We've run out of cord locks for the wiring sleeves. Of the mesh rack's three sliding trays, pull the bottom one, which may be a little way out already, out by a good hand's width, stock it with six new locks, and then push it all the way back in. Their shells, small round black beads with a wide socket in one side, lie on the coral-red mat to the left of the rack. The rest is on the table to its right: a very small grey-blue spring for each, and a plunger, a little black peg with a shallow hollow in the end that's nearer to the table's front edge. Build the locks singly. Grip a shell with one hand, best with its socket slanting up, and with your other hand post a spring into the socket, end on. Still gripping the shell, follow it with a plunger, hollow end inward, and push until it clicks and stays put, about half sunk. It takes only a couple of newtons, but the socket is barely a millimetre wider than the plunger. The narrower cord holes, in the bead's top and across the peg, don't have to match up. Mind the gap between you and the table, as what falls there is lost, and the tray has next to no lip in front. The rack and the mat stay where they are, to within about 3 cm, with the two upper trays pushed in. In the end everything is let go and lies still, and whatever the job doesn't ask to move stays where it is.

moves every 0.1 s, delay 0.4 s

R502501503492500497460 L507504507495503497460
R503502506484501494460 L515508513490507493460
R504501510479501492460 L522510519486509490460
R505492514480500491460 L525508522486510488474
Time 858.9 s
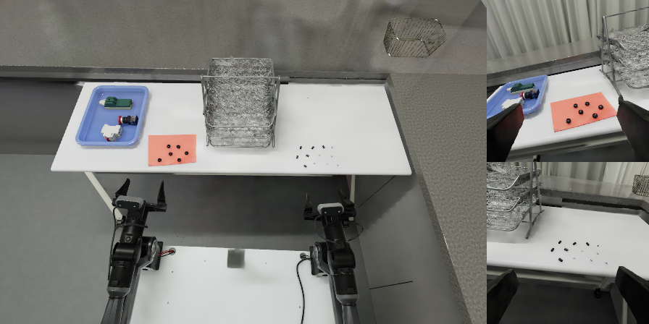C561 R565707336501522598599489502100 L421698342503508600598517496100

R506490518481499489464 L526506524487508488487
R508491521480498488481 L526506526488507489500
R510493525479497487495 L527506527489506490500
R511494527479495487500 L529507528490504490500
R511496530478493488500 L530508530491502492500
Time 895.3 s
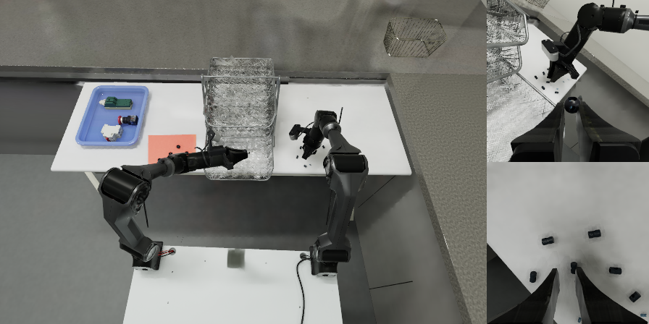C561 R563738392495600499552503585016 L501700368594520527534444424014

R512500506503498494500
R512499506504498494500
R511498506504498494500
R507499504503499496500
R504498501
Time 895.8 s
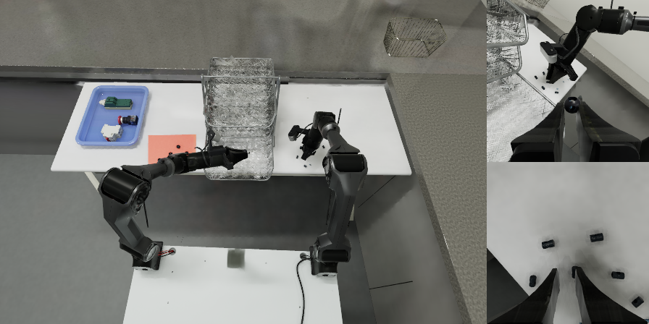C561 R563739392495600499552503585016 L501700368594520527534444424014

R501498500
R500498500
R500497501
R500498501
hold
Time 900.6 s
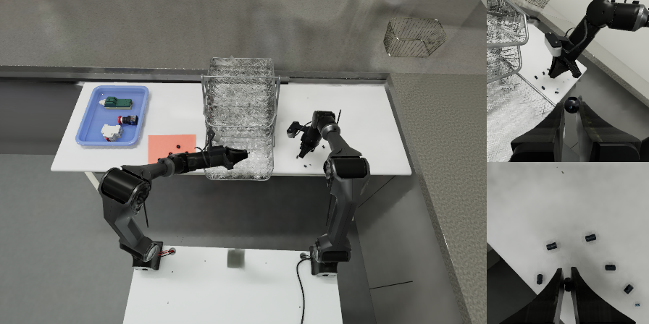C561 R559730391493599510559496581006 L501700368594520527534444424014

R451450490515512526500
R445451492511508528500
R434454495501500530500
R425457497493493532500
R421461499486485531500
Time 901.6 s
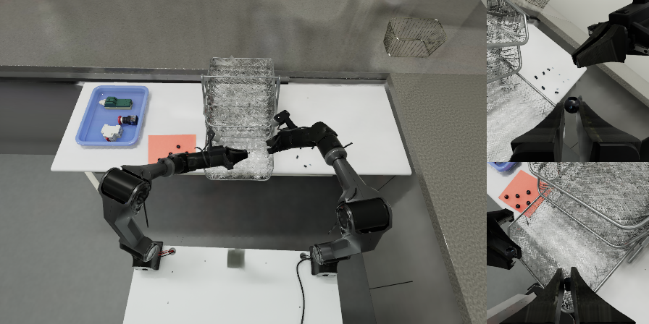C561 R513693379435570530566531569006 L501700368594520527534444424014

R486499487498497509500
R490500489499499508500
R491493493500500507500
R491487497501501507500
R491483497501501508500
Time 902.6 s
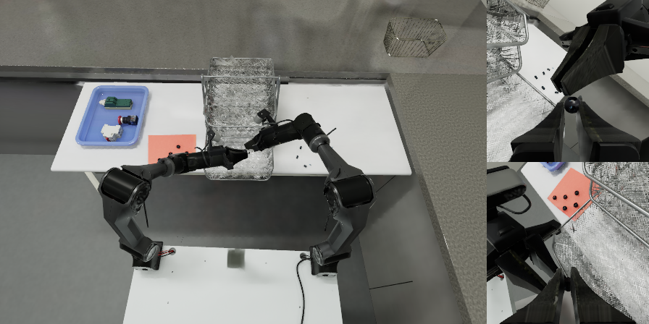C561 R500696376423563511549548573006 L501700368594520527534444424014

R497493498
R498497498
hold
hold
hold
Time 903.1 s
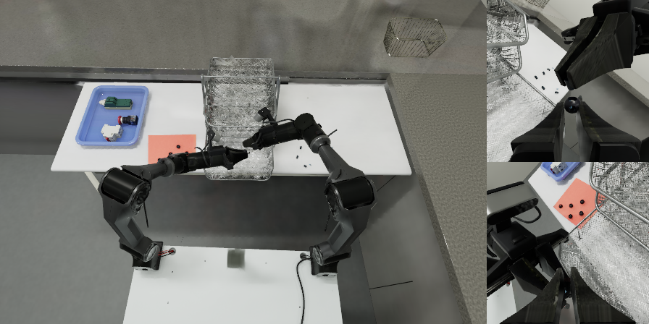C561 R498692376419558512547551572006 L501700368594520527534444424014

hold
R500502499
R500503498
R500505497
R500507496
R500508497
R501508498
R501507499
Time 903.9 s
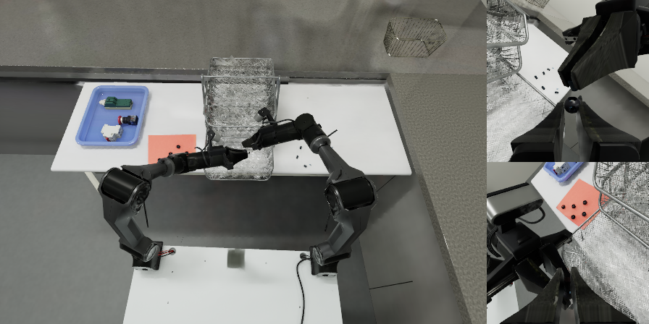C561 R498692375419557511546551573006 L501700368594520527534444424014

R501507499
R501508499
R500508499
R499508499
R499508499
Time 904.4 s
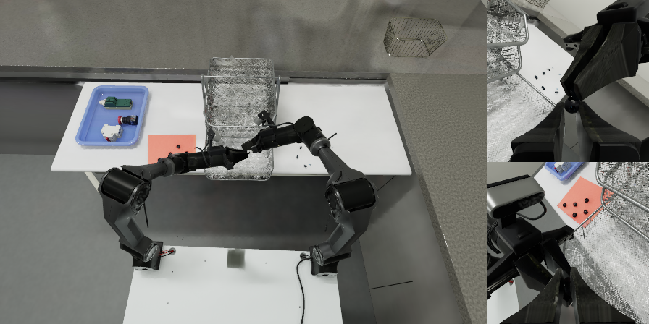C561 R498693373418557511546551573006 L501700368594520527534444424014

R499508500
R498507501
R497507501
R497507501
R497507501
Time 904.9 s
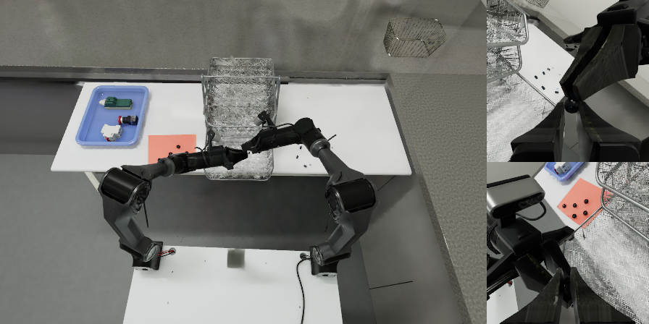C561 R497694373418556512546551573006 L501700368594520527534444424014

R497507501
R497507501
R497507501
R498507500
R498506499
R499505498 L501499498
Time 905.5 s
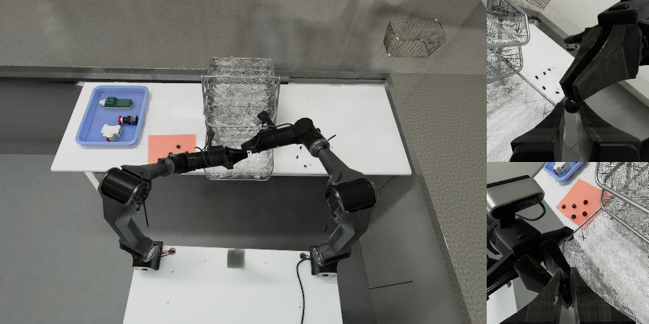C561 R497694374418556513546550573006 L501700368594520528534444424014

R499504498 L501498498
R499503498 L502498498
R499502498 L502497499
R499501498 L502497499
R500501498 L501497499
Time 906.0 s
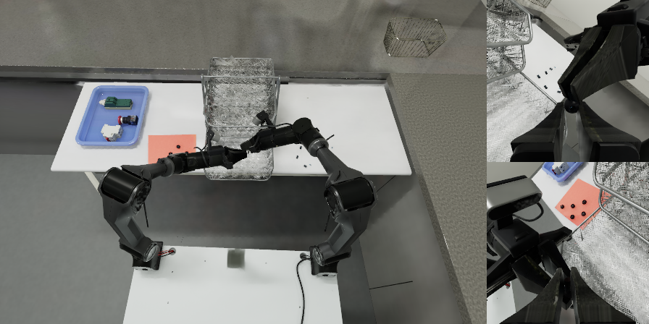C561 R497695374419557513547551572006 L501701369594521528535444425014

R500500498 L501497499
R501501498 L501498499
R502501498501500501500 L501498499
R503501498502502503500 L501498499
R503501497503503506500 L501498500
R504500498504505508500 L501497501
R504500498505506509500 L501497501
R504500497506506509500 L500497501
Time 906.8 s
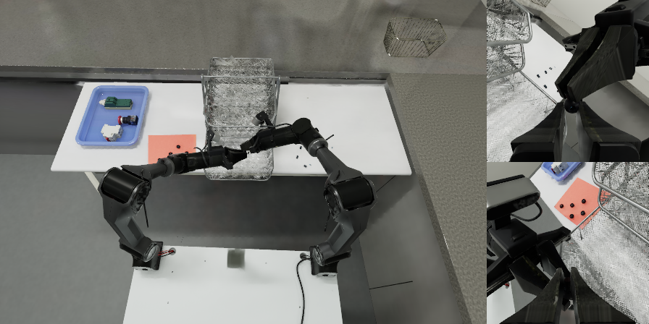C561 R497696374419556513547551572006 L501701368594521528535444425014

R504500497506506509500 L500497501
R504500497506505509500 L500497501
R504501496505505508500 L500497501
R504501496504504507500 L500497501
R504501496504503505500 L500497501
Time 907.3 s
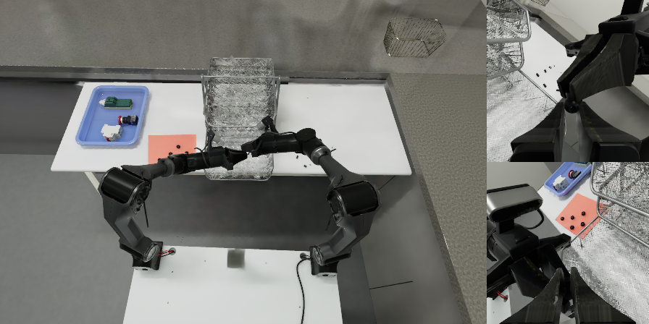C561 R497695374414547523547551572006 L501701368594521528535444425014

R503501496502501503500 L500498501
R503502496 L500498501
R502502496
R502501497
R502501497
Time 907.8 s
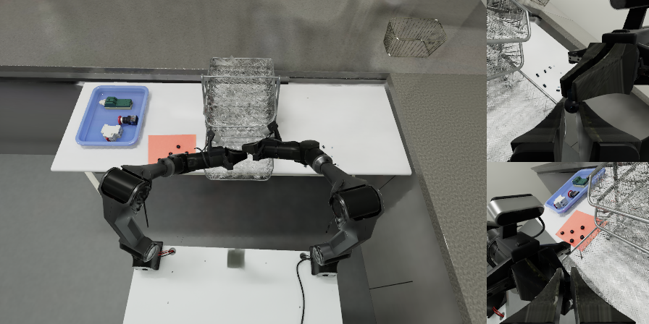C561 R498695374412536532547552571006 L501701368594521528535444425014

R502501497
R502501497
R502501497
R501501498
R501501498
hold
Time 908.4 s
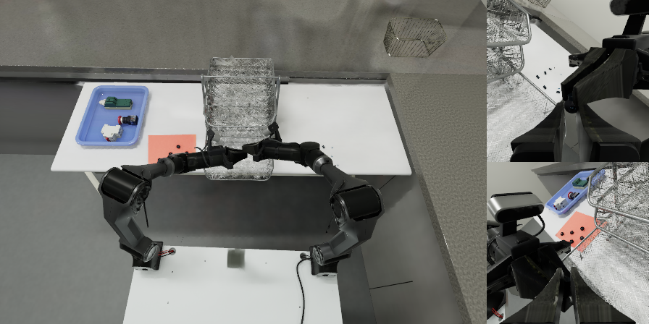C561 R498695373412536532547551572006 L501700368594520528535444425014

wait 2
L499501501
R500500500
R500499501
R500498502500500500514
R500498502500500500511
R500495504500500500505 L499502501
R499493504 L499502501
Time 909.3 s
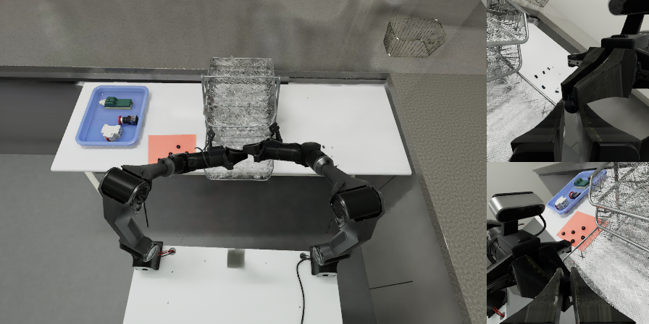C561 R499695373412535532547552572006 L501700368594520527534444424014

R498489508 L499502501
R498485511 L499502500
R498479515 L500502500
R498475518 L500504500
R523486518504508489500 L501513503505492513490
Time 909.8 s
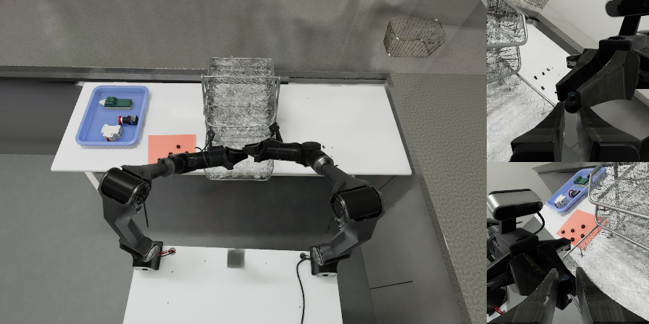C561 R499696373412537531547552572017 L501700368594519527533445424014

R549498518506514477500 L502520506512485525490
R570505520509520468500 L502527508515481537490
R578507522511524465500 L500532509514482542490
R583512523511523465500 L498534510508485545490
R588515525511522465500 L498532510503488547490
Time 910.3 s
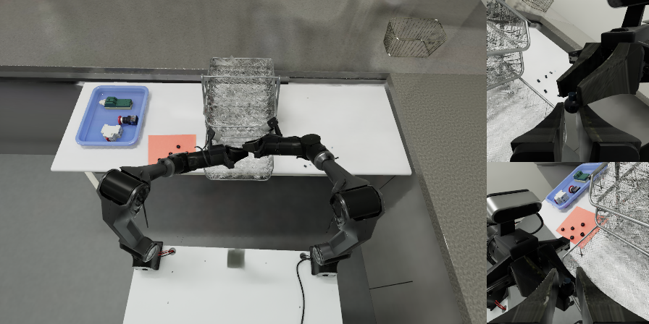C561 R501694374415544529550548572017 L502699369592522533539449423014

R591521527507515467500 L496529510497490544490
R564509527507511478500 L495526504494496534490
R564512527503507479500 L495530500488499535490
R569521528496502478500 L497531499483502534490
R582531529490498475500 L497530501479503535490
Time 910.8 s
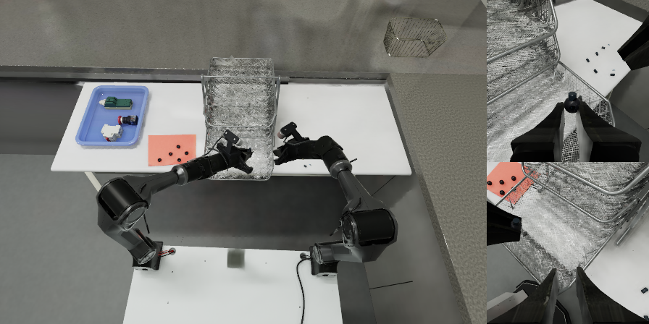C561 R534705374456578544578509562017 L504708375556559558574496433014

R586535528486493475500 L494530500476507531490
R586536527484490476500 L491529499474509527490
R578531525486490479500 L488529498476510522490
R569527523488491481500 L484528499478509518490
R552520520493493486500 L483531497484507514490
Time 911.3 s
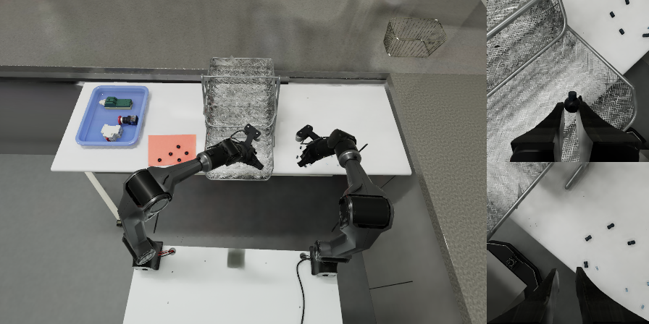C561 R557716377477593529576499565017 L507716376531585543574506433014

R539515518497495489500 L483533495489505512490
R525513517502497492500 L483527494493504510490
R517512516505498493500 L484519494496503509490
R512510517507499494500 L484509495498502508490
R509510517508499495500 L484505496498502508490
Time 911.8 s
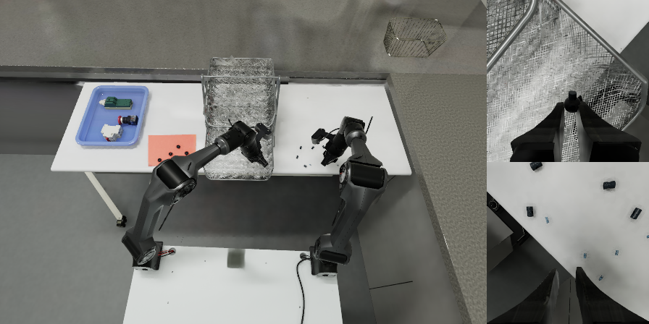C561 R581732380495600499566504575017 L509727377519597515566499425014

R508507517508499496500 L483505495498502508490
R508503517508499496500 L483505494498502508490
R508499517509499496500 L483503494498502508490
R508497516509499496500 L483504494498502508490
R508496516508499496500 L484503495498501507490
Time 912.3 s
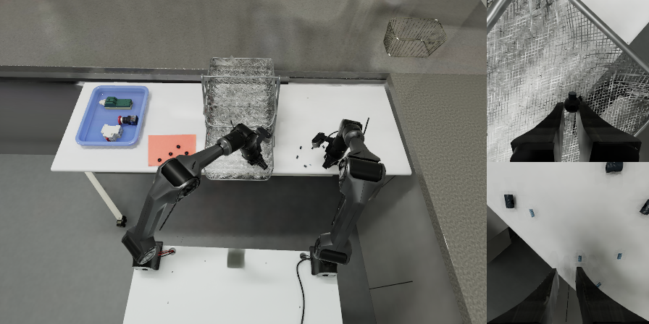C561 R583739380497600495565506576017 L509732377517598512565498424014

R509494517508499496500 L488501497499501505490
R509494517508499496500 L491501497499501504490
R509494517508499496500 L495500498
R508494515507500496500 L497500499
R506495511506500497500
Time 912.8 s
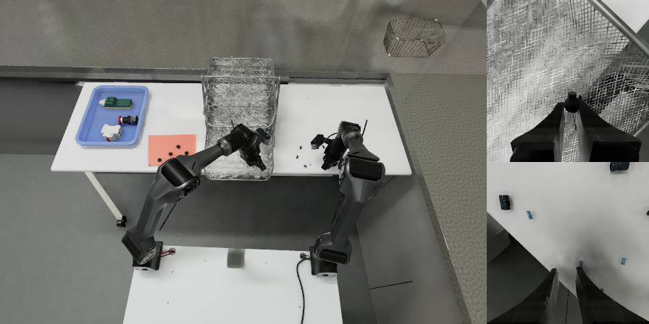C561 R583741380497600495565506576017 L507732376514598511565499424014

R504496507504500498500
R502496504
R501497502
R501497501
R501497501
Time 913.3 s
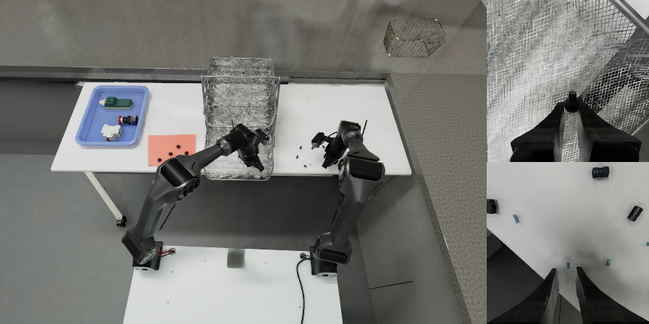C561 R585740383500600501564500577017 L505733376511599510564501423014

R500498501
hold
hold
hold
hold
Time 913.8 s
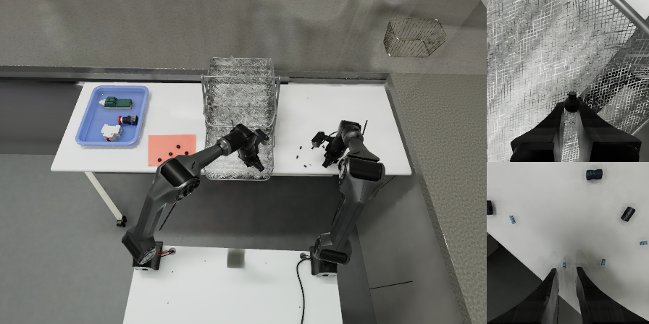C561 R585739384500600502564498576017 L505733376511599510564501423014

hold
hold
hold
L500500500500500500514
L500500500500500500514
L501500500500500500510
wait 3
L489477499501498499500
L477454498501497499500
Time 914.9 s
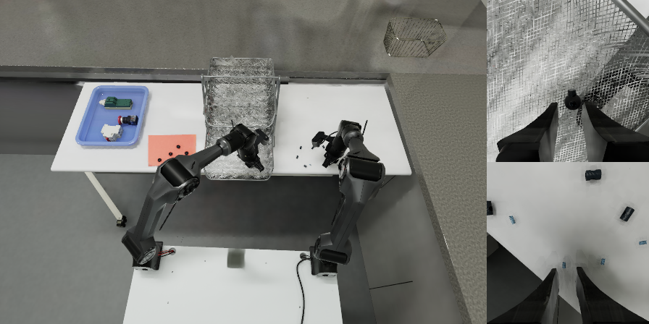C561 R585739384500600502565498576017 L505733375511599510564501423026

L450457499500492500500
L429472500498488501500
L417490501497485502500
L415497502498483501500
L417499503500483500500
L418499503501482499500
